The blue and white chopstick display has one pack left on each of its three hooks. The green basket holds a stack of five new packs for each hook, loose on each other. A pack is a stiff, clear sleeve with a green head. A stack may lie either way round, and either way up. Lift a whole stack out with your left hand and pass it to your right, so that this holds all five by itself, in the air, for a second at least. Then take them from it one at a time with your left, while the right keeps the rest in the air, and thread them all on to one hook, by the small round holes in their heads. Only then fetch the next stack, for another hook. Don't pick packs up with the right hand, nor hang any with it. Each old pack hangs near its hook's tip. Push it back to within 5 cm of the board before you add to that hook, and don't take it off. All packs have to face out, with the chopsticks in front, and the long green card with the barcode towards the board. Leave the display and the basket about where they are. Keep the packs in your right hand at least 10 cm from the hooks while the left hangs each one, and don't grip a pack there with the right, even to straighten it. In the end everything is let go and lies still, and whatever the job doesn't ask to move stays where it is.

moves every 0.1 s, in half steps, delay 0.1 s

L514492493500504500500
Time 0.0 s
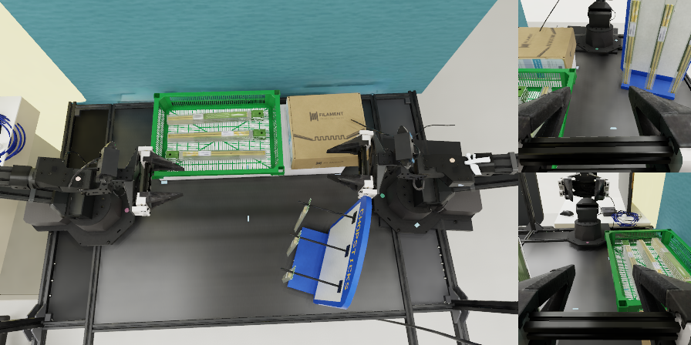C571 R539682326401507508508501600057 L462689309599510502502499400057

L527484486500506498500
L548470473500510496500
L564454464500514492500
L563454460498514492500
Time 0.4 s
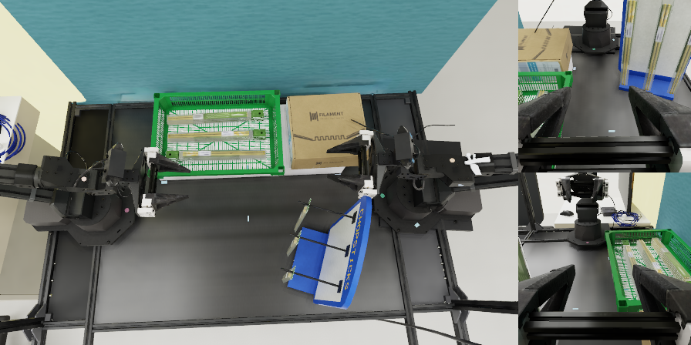C571 R539682326401507508508501600057 L468688307599511498498500400057

L565454458499514490500
L569452456499514490500
L571452456499516490500
L571452454501516490500
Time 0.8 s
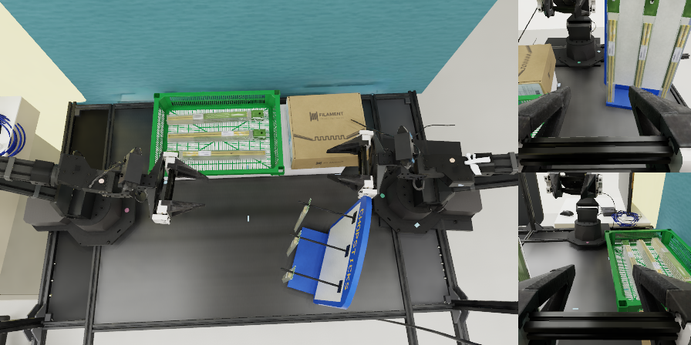C571 R539682326401507508508501600057 L479683300599509490490500400057

L571452454501514488500
L567452452501514488500
L567452450499514488500
L567450452499514488500
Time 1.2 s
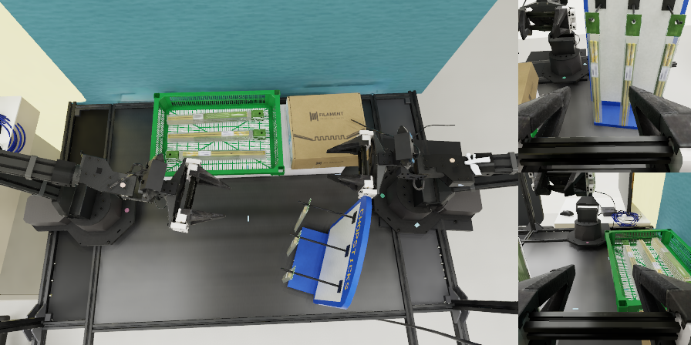C571 R539682326401507508508501600057 L491679293598506483483502402057

L563454456499512488500
L544460467499510490500
L536462470497508490500
L532462474497506490500
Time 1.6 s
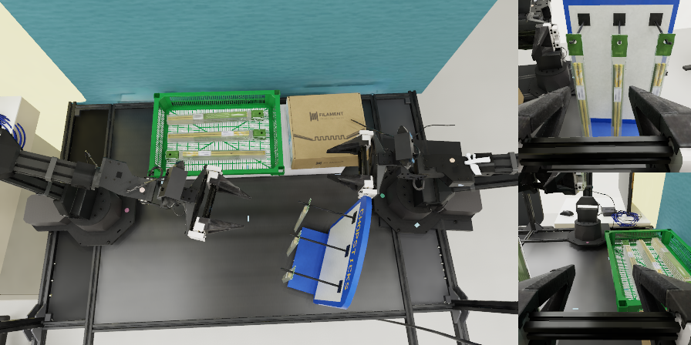C571 R539682326401507508508501600057 L499676288597503478477503403057

L530464474496506492500
L525464477496506492500
L519468481496506492500
L517468483498504492500
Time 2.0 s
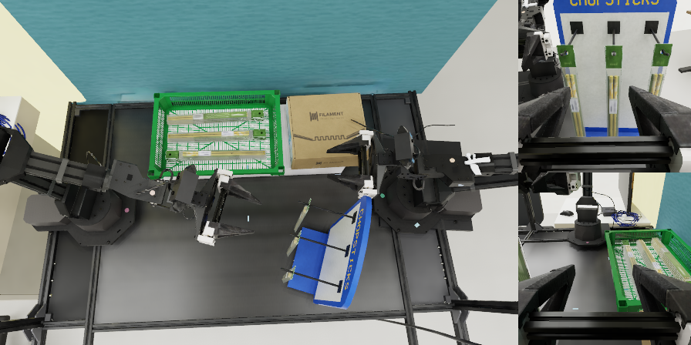C571 R539682326401507508508501600057 L504675285597502475475503403057

L513466483498504492500
L513468483498504492500
L513468485498504492500
L511470487496504494500
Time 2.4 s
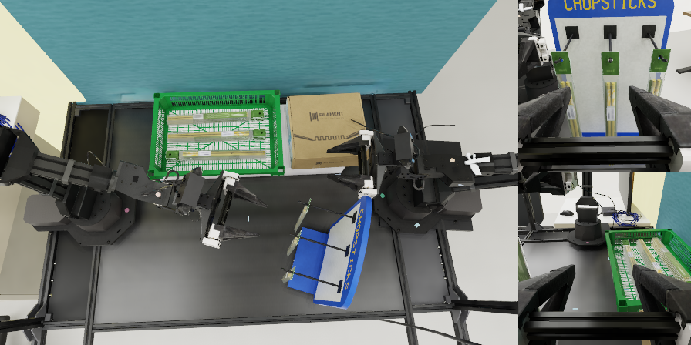C571 R539682326401507508508501600057 L507674283597502474474504404057

L505470486496502494500
L501470490496502494500
L498472492496502494500
L498472492498502492500
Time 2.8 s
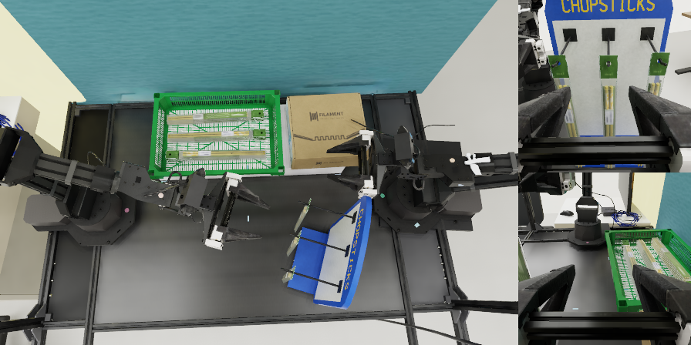C571 R539682326401507508508501600057 L508674283596502473473504404057

L498472494496502494500
L498476496498500494500
L498482498
L496486498
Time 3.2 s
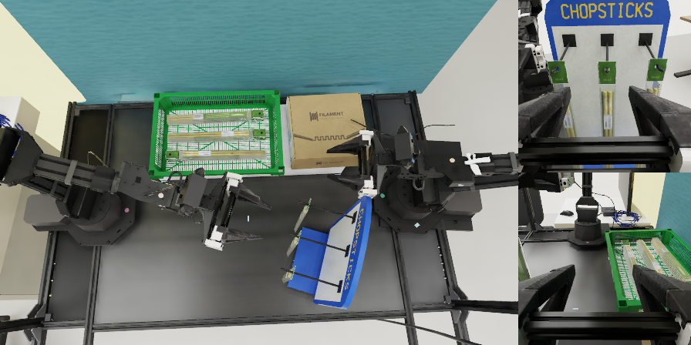C571 R539682326401507508508501600057 L508672282596499473473503404057

L498490500
L498494500
L500498500
hold
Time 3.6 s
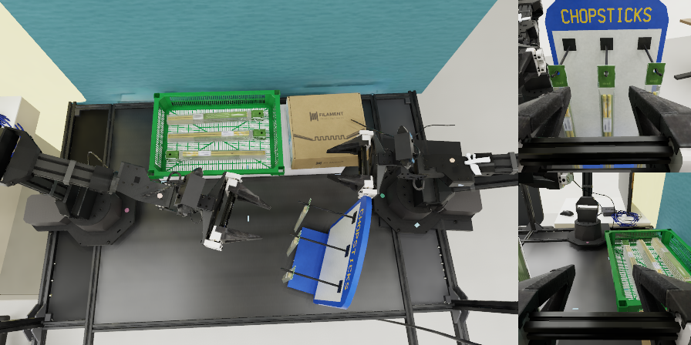C571 R539682326401507508508501600057 L508671282596498473473503404057

hold
hold
R506496500498500500500 L501510486500502500460
R512494499494500498500 L504520472498502500460
R512484501480502495500 L507540450498502502467
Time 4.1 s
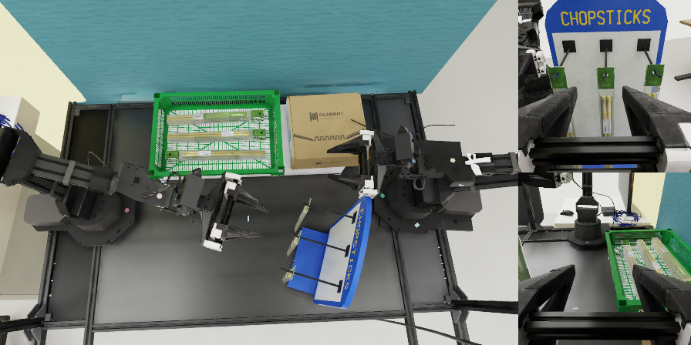C571 R540682326401508508508502600057 L508670280596497473473504404025

R510472501466502492500 L508556438500502504486
R504462500459502489500 L508564432
R498460500457502489500 L508568436498502506500
R496462498457498489500 L514566439498502506500
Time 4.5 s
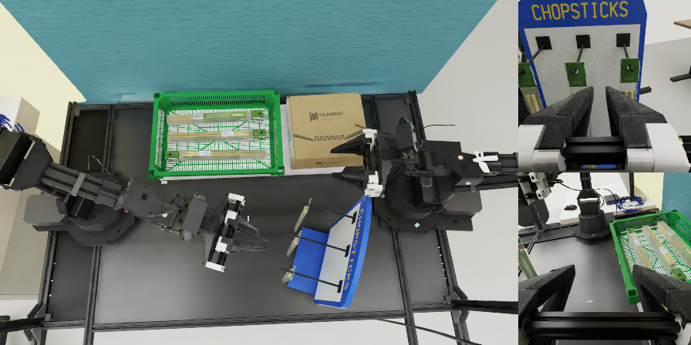C571 R541680327402517506510522597057 L509677269596496471471504404012

R496464498457498489500 L522562441
R494466498455496489500 L531542456
R492466498452494491500 L536526470
R488468499450494493500 L539516484
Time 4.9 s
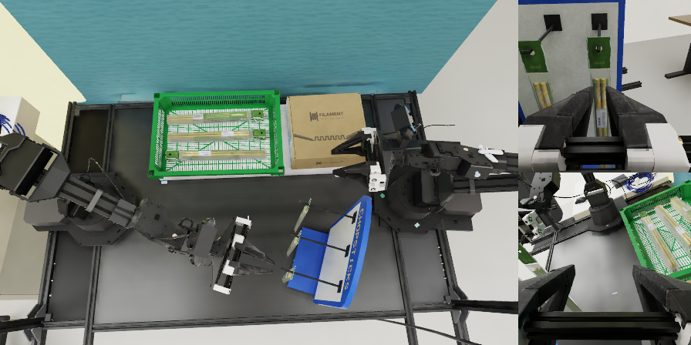C571 R540678327404526499511544589057 L513684260595498470470503405012

R488468501452494493500 L539510490
R486468503454492495500 L539508490
R486472507454490497500 L536512494
R485476515454490499500 L536510496
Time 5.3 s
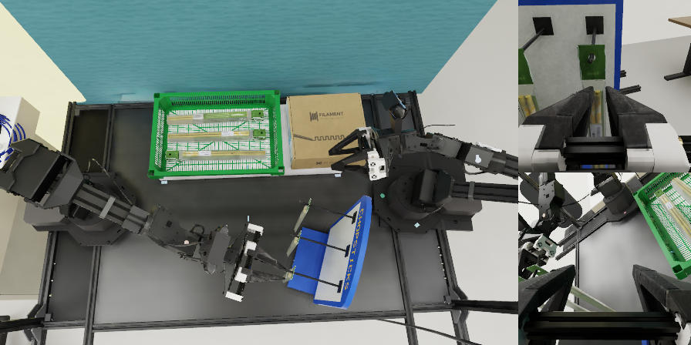C571 R537677328405530488511567574057 L519684257595497470470502405012

R485476521456490501500 L538508498
R484480525456490503500 L538506498
R484480527458488505500 L538508500
R488482529457486509500 L538508500
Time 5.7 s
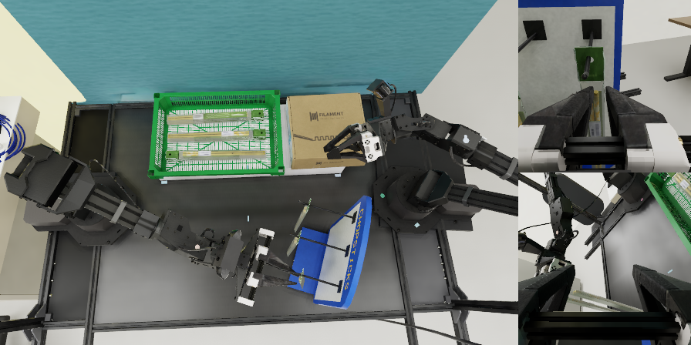C571 R535679333407526476510584553057 L525684255595497470470502405012

R490484531457486509500 L538508500
R494486534457486511500 L538504500
R496486534459484514500 L538506500
R498488534461484516500 L536506500
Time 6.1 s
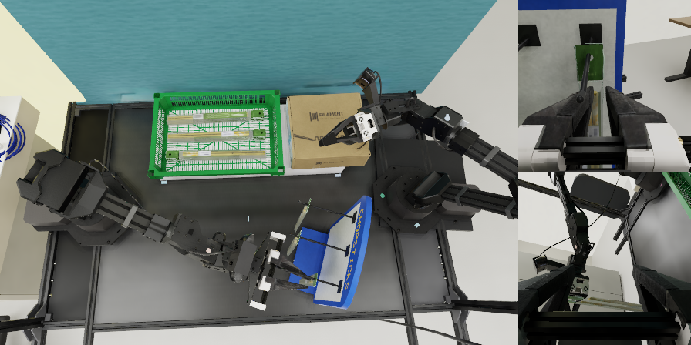C571 R533681338408515463505596528057 L531684253595498470470502405012

R500488536461486516500 L536506500
R502490538463486516500 L526504506
R504492540463484516500 L513504509
R506490534471488516500 L483504521
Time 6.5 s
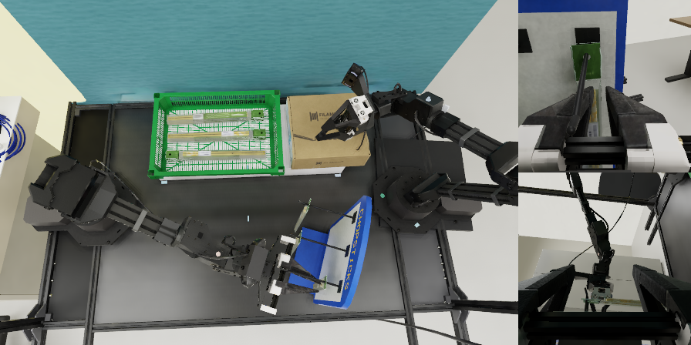C571 R532684344411500454499600502057 L535685252595498470470502405012

R506488528479490515500 L454502527
R505484514464492498500 L430500536
R506482506443490483500 L418492537
R504480500433490474500 L416494535
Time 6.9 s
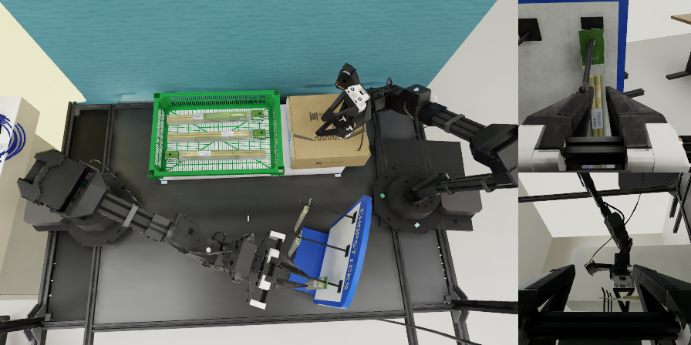C571 R533686347413491451504597476057 L526685256595498470470503405012

R504480500424488467500 L425496546
R504482498414486461500 L434504560
R504482498438490472500 L455504551
R502482498441490474500 L480508569
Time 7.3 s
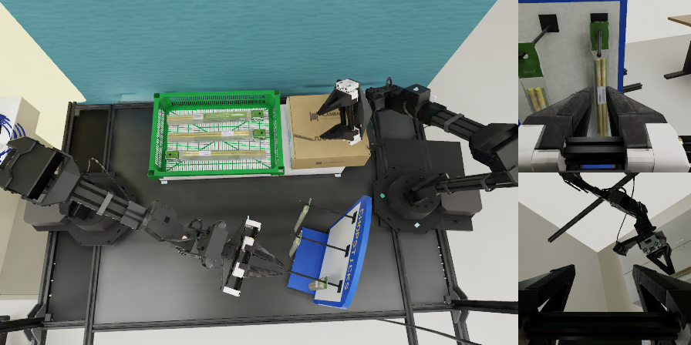C571 R534688344414488450529570434057 L515684262595497470470503405012

R504480500434490472500 L497508580
R502482498436490472500 L503508582
R502482498424488467500 L518512565
R504482498408488458500 L528512540
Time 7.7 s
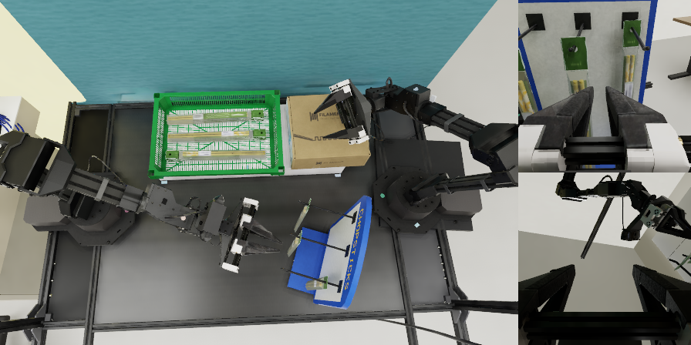C571 R535688342414486451544527414057 L516684274596497471471503404012

R502482498397486454500 L537508516
R504480498397486452500 L542510503
R504482496395484452500 L540512496
R504482494395484452500 L538510496
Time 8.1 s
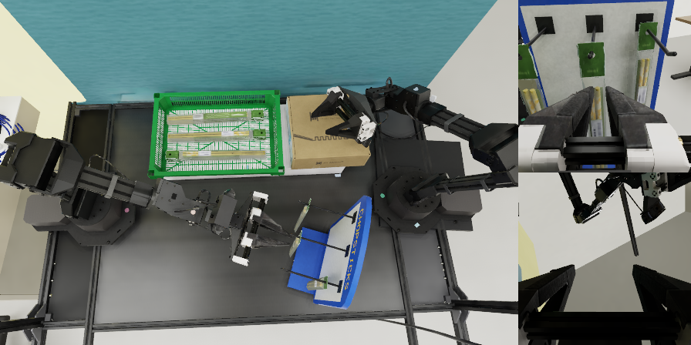C571 R537685339412484455547452426057 L522684275595497470470504405012

R504482496397484452500 L538510494
R504482494395484452500 L537510492
R504480496395486452500 L537510492
R504480496395484452500 L536508494
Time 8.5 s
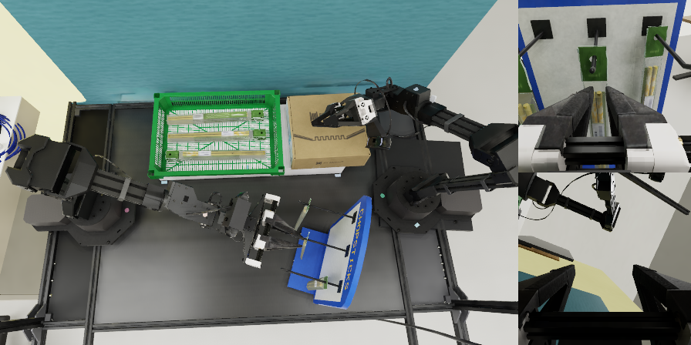C571 R537681339411485458525405481057 L529684274596497471471504404012

R504480494436490472500 L537508492
R504482494474496492500 L537506490
R504482496 L524508493
R504480496 L520506493
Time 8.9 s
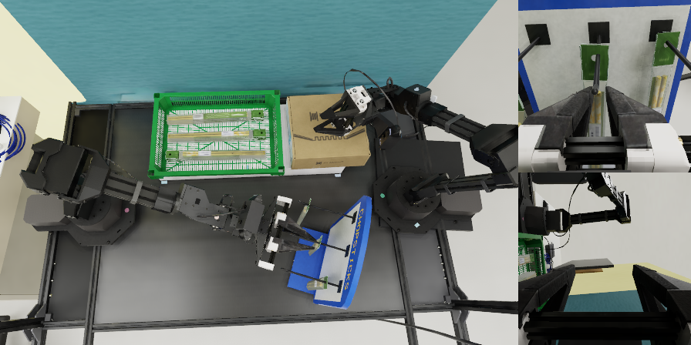C571 R537679340410486459511401509057 L534684273596498471471504404012

R504482496 L520504493
R504482496 L520506493
R504484498 L514506495
R502490498 L512506497
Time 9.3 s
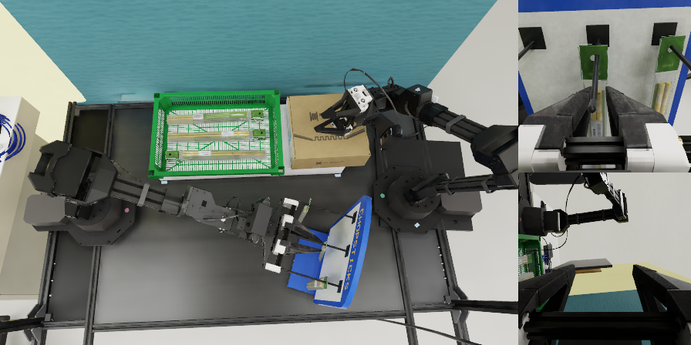C571 R538677339410484459512401510057 L538685272596498471471504404012

R500494500 L514506495
L516502495
L516506495
L510504497
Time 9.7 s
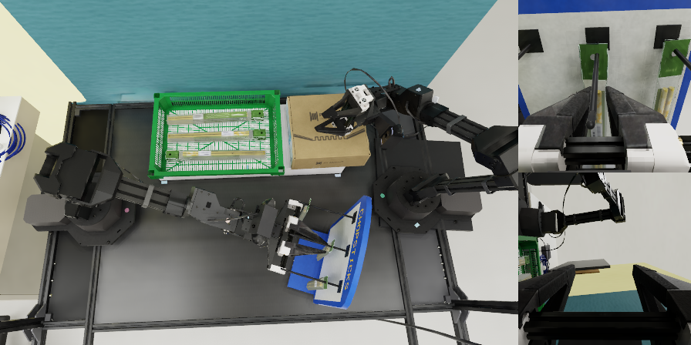C571 R538677339410484459513401510057 L540685271596498471471504404012

L504504500
L500504500
L500504498
hold
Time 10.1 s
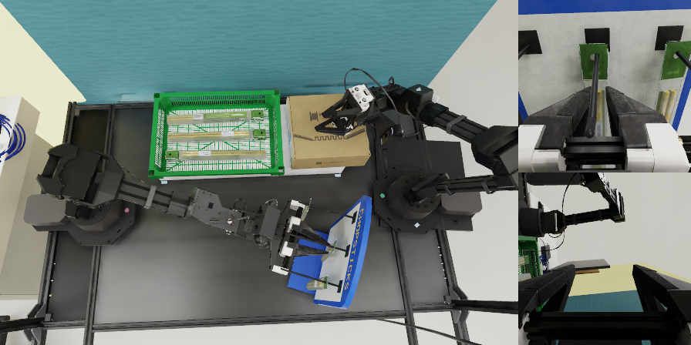C571 R538677339410484459513401510057 L541685271596498471471504404012

hold
L475502509
L449502515
L426500524
L414490529
